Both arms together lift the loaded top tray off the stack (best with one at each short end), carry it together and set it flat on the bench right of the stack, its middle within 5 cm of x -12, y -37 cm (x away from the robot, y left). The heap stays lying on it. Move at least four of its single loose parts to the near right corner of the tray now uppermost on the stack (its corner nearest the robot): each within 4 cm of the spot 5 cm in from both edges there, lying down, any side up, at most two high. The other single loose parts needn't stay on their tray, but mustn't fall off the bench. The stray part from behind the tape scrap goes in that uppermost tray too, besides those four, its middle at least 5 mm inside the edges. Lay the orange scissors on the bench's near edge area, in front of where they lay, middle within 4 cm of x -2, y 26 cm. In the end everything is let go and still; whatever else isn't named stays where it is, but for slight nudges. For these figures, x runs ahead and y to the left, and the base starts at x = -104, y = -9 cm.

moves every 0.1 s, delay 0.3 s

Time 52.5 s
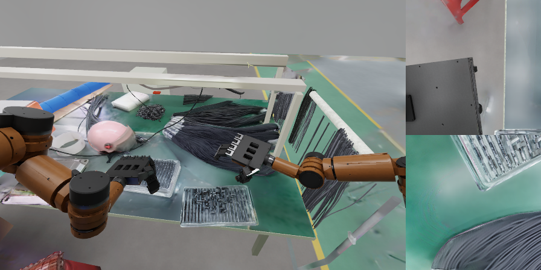C539 R534656385496599514534515407111e649594328 L444656362526595483445529578071e376585338 E500539

B510519502
B510519502
B510519502
B510519503
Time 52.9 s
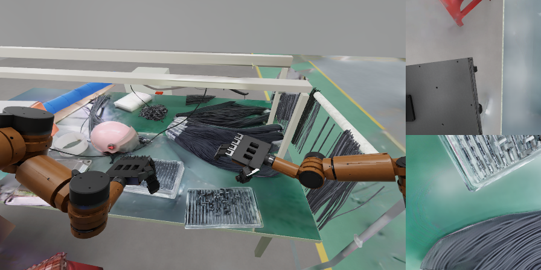C540 R532656383496599514534515407111e647594327 L442656360526595483445529578071e373585335 E500539

B510519503
B510519503
B510519503
B509519503
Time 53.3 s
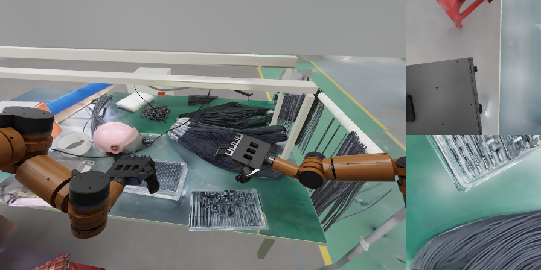C539 R535654387496599514534515407111e651591330 L445654363526595483445529578071e377583339 E500539

B509519502
B509518502
B510518502
B510518503
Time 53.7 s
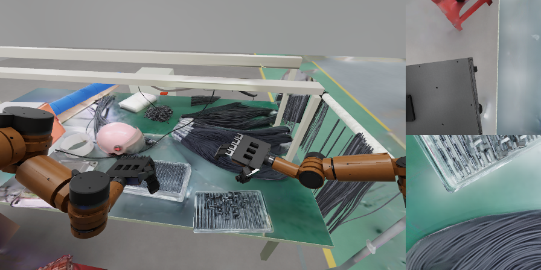C539 R534660383496599514535515407111e649597327 L444660359526595483445529578071e375589335 E500539

B510519503
B510519503
B510519503
B510519503
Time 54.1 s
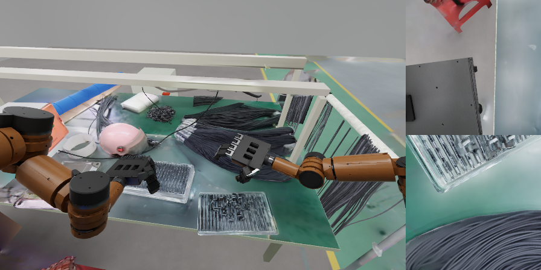C539 R537661380496599514534515407111e652599323 L447661356526595483445529578071e378590332 E500539

B510519503
B510519502
B510519502
B510519502
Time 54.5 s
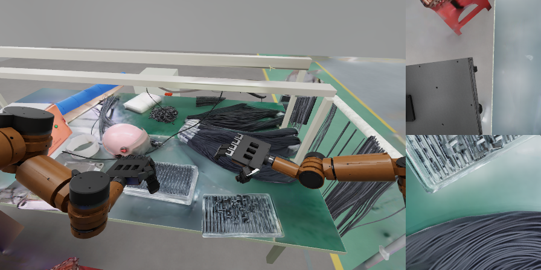C540 R535659384496599514535515408111e650596328 L445659359526595484444529578071e376588335 E500539

B509519503
B509519503
B509519503
B510519503
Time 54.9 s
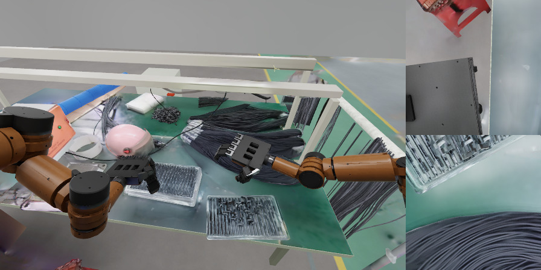C539 R533658384496599514535515407111e649595328 L443658360526595484444529578071e375587335 E500539

B510519503
B510519502
B510519502
B508514502
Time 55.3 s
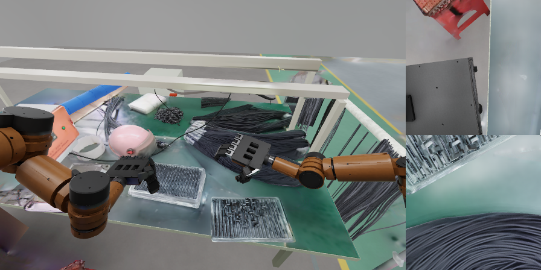C539 R530655385496599514534515407111e645592329 L440655361526595483445529578071e371584337 E500539

B506510501
B503506501
hold
hold
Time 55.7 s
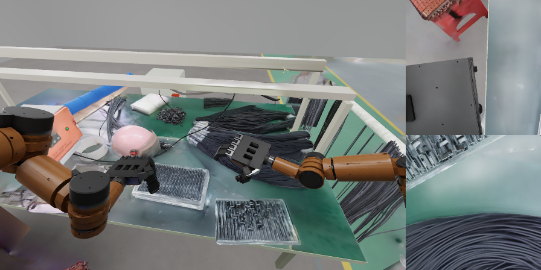C539 R535659380496599514534515407111e651596324 L445659356526595483445529578071e377588332 E500539

hold
hold
L494501501500501502470
L488502503501502503470
L487503504501502503500
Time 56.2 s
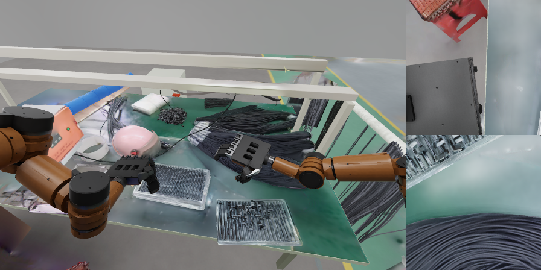C539 R536659380496599514534515407111e651596324 L446659356526595483445529578071e377588332 E500539

L487503504500502504500
L487502504501502503500
L487502503501502503500
L488502503500502504500
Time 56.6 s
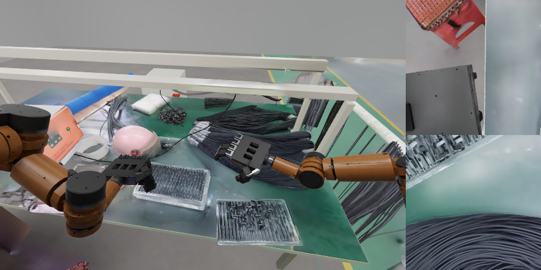C539 R536659380496599514534515407111e651596324 L441660357521596483446526580041e374586333 E500539

L488502504501502503500
L487502504501502503500
L487502503501502503500
L487502503501502503500
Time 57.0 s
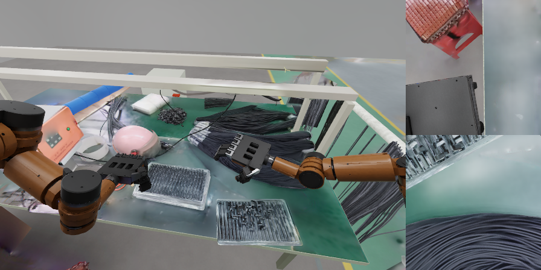C539 R536659380496599514534515407111e651596324 L435661359516597484447522582041e370584334 E500539

L487503503500502504500
L487502504501502503500
L488502504501502503500
L487502503500502504500
